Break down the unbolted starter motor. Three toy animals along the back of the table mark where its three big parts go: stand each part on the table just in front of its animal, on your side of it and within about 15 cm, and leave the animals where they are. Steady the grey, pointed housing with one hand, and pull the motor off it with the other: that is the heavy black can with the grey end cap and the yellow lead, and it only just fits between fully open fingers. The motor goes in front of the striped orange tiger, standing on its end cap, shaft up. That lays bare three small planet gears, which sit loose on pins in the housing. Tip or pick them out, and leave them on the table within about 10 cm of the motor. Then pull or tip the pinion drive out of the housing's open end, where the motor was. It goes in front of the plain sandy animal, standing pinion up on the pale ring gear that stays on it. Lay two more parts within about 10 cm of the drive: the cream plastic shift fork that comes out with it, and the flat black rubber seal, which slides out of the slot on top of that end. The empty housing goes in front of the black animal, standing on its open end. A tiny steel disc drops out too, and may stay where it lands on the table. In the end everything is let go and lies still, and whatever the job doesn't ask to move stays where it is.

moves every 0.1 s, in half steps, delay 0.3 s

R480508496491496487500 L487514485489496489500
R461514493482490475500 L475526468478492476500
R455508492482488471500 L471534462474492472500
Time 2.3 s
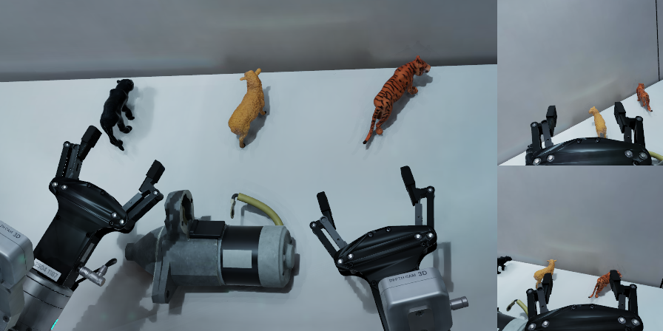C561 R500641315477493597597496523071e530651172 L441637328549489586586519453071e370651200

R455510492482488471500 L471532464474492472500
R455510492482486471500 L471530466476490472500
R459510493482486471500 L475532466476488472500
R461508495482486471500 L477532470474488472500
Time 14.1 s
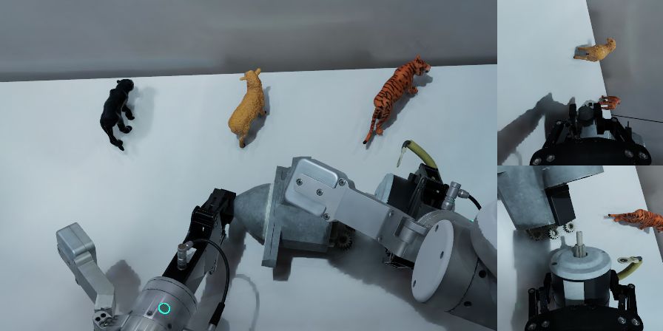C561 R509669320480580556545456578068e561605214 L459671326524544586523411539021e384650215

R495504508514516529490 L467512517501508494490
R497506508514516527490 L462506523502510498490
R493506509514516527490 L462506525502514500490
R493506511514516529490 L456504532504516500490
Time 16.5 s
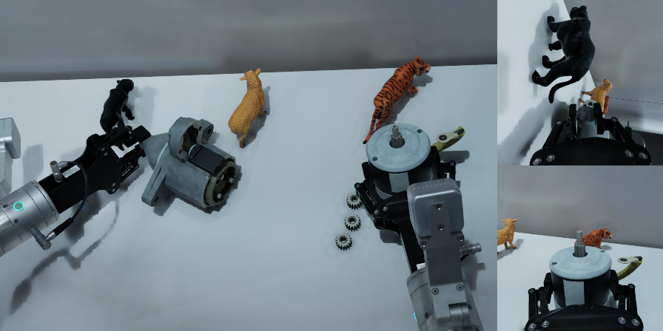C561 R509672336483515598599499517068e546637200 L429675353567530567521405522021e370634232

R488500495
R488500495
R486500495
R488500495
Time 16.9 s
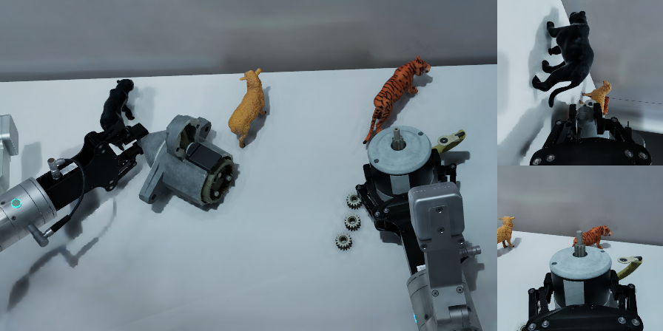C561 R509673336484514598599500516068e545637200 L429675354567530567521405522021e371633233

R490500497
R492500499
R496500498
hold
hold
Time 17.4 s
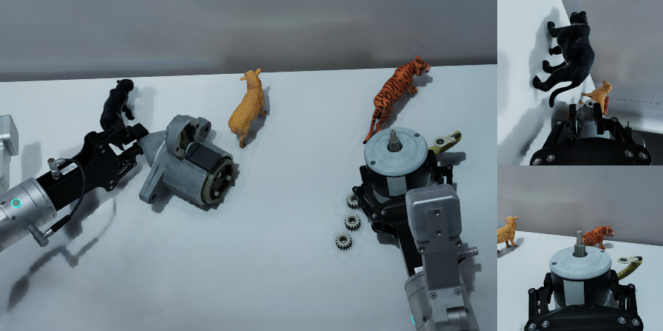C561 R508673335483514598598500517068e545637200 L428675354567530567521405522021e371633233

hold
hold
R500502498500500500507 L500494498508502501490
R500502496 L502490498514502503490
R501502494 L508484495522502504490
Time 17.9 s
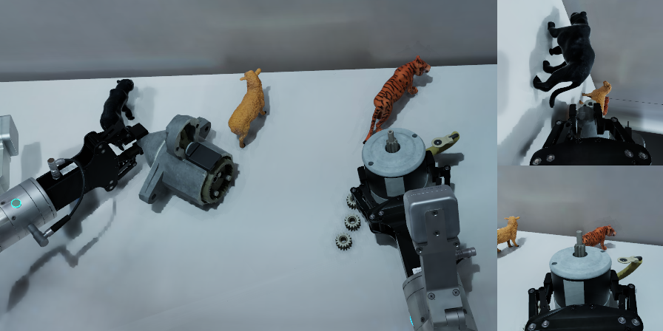C561 R508673335482514597598500518068e545637200 L428676354567530567521405522021e371633233

R503502492 L513478491529504506490
R505504492 L515474489533506507490
R505504492 L517472489537506509490
R503504494500500500514 L521470486528504518490
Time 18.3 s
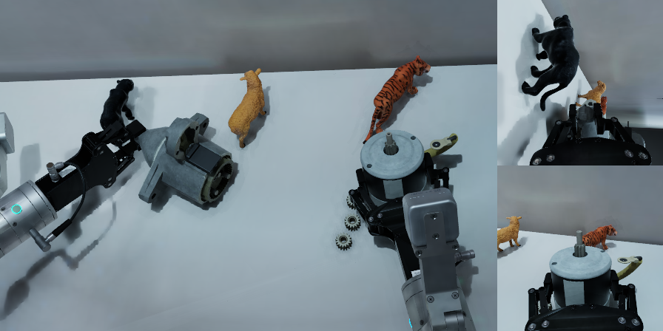C561 R507673334482514597598500518068e546637200 L429673354567523570524403509021e370634232

R504504496 L523470484520504524490
R504512496 L527470482518504527490
R507522493494500499500 L527472482518502527490
R510522477494500499500 L528472480518502527490
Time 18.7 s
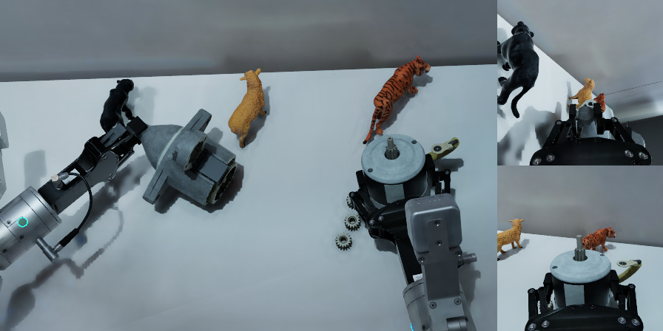C561 R507671334481511598598501519069e546637199 L431667352567515573534407488021e367634229

R515522459494502497500 L530474479518502527490
R513516441492498497500 L530478479518502527490
R514512429488492497500 L532480479516502525490
R514514451490494499500 L521488484509502515490
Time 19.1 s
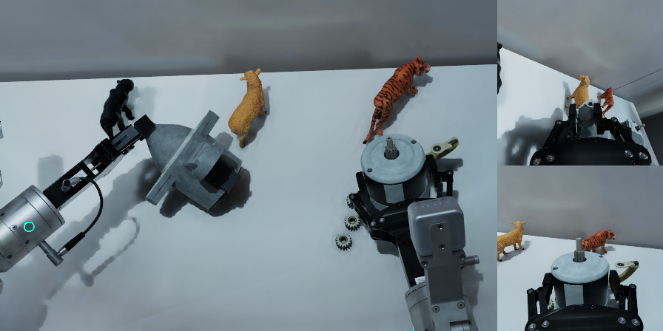C561 R508670331481511598598501519070e548636197 L436661349564519575553418476021e362634227

R502516454490490495465 L523488484511502515490
R491514443485482493465 L525486484516500525490e500504494
R476516456481474492477 L534484477518500527490
R460518477481468490494 L534488477518500525490
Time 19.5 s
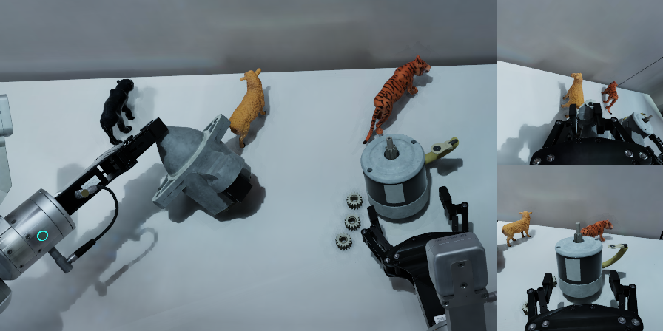C561 R510670321477515596597500523065e556633189 L440658346561521576564430468021e360633227

R453512490483468489500 L534490477516502525490
R457512496483468489500 L532492479516502525490
R456514500483468489500 L529492482516502523490
R460512505485470487500 L527496482514500519490
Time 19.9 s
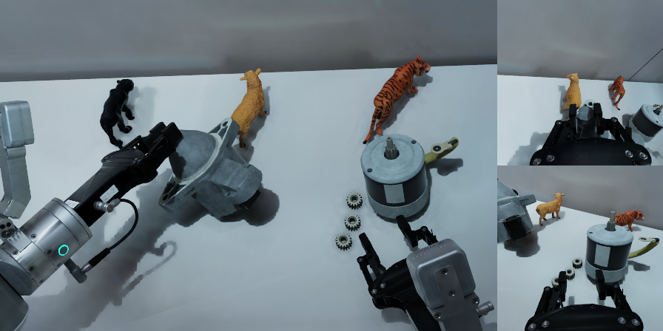C561 R502670314459527587590498543036e561627188 L446655343557523579576449461021e360633226

R460512507485472489500 L521496486511500517490
R469510509487476491500 L519498488509502513490
R477510508489482493500 L513496493507500509490
R490512505494492495500 L508496495504500506490
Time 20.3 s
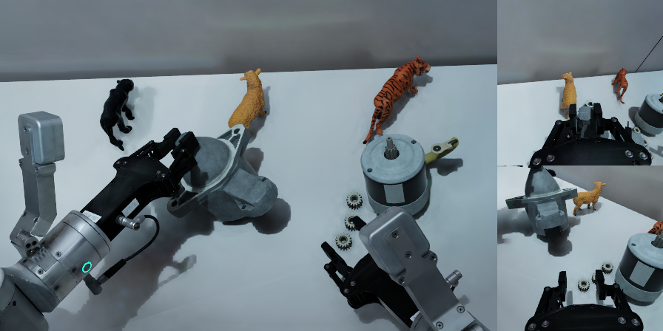C561 R491671314442538572577497564036e561624195 L451654339553524581583466456021e360633227

R492514503494492497500 L504496498
R490518501492490497500
R490514505492492495500
R492514503492492495500
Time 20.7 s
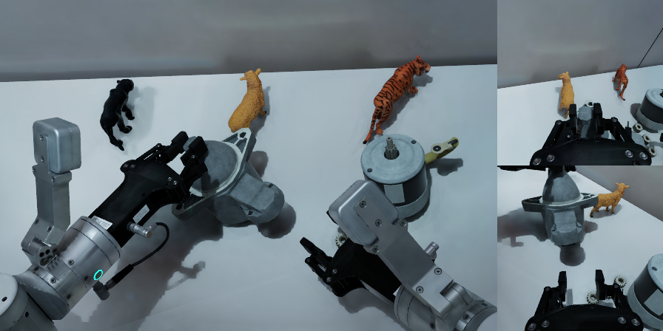C561 R486671315435543562568498573036e558623202 L453654338552524582584472455021e361633228

R492512501494492497500
R492514501494492495500
R494514500492494495500
R500512500494498499500
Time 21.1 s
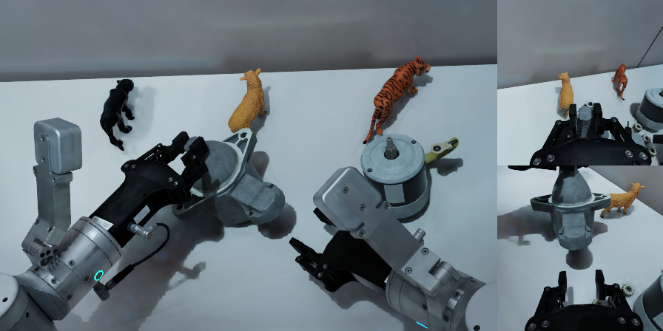C561 R483671316431547556562499578036e557622206 L453654338552524582584472454021e361633228

R506514500
R506514498
R504514496
R504514496
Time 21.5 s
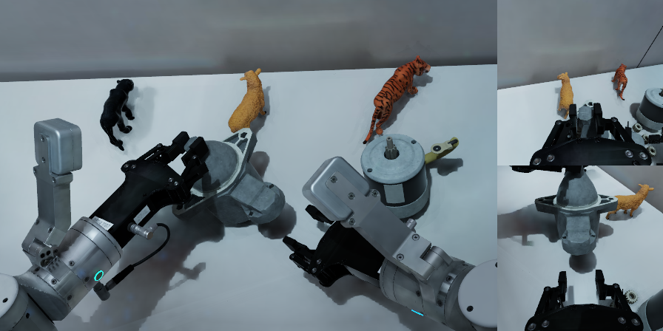C561 R481671317430549552559499581036e555622209 L453654338552524582584472454021e361633228

R504510496
R502506498
R502504498
hold
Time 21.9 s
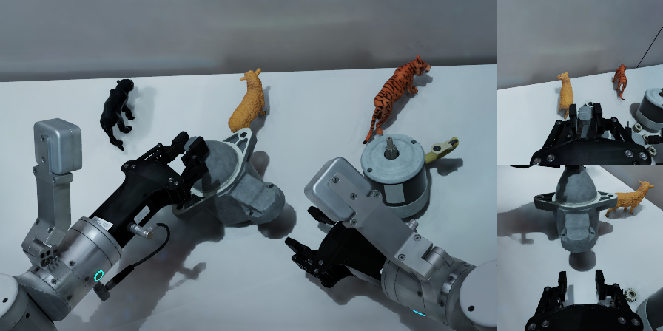C561 R482672317430549552559500581036e555622209 L453654338552524582584472454021e361633228

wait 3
R518496495502516500500 L513500491507500511490
R537492487504530502500 L527502484514500523490
R545492480504532504500 L534504479514502525490
R545492482504534504500 L534508479514502523490
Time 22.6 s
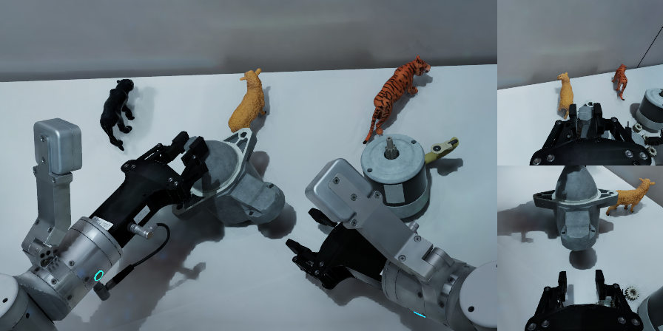C561 R483672316432550554562500579036e556622208 L453654338551524582585475454021e361633228

R547488490504534504535 L527506482511502517490
R548488496504532504535 L523504484507502513490
R553484508504534504523 L511486493503500508490
R551482512504532504506 L506472496
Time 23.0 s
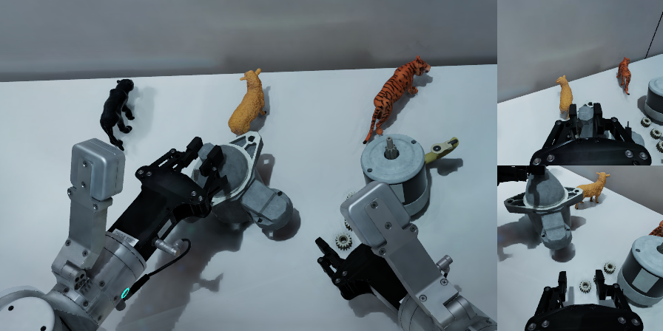C561 R492670314447546571580499561042e561623197 L458654335547522585588495452021e363632229

R533486507504518502500 L502476500
R525490510504514502500 L500476502
R527490516504516502500 L500478502
R523488514504514502500 L500480500
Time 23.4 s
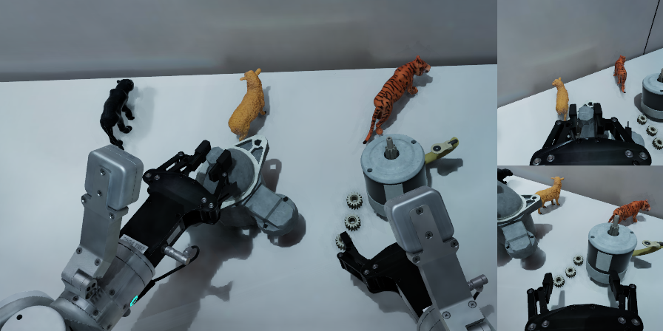C561 R503668316463544582591500541070e562624192 L460652333547523585588500452021e364632230

R519490510502512502500 L498484502
R511492507502508502500 L498492502
R503496510 L498490500
R501498514502504502500 L498488500
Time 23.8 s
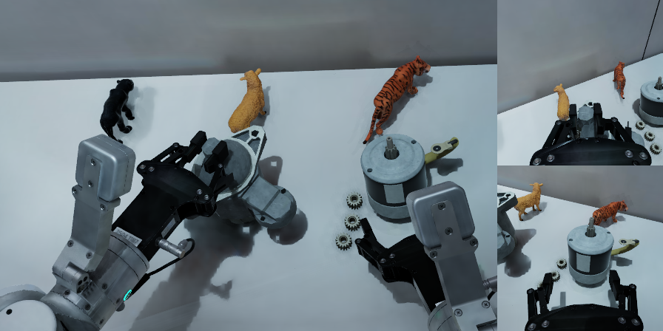C561 R509667318472542587595499531070e562625191 L461647333547523585588500452021e363631231

R505496518 L500486500
R505496518502504500500 L498486500
R505496518 L500484500
R501496512502502500500 L500488502
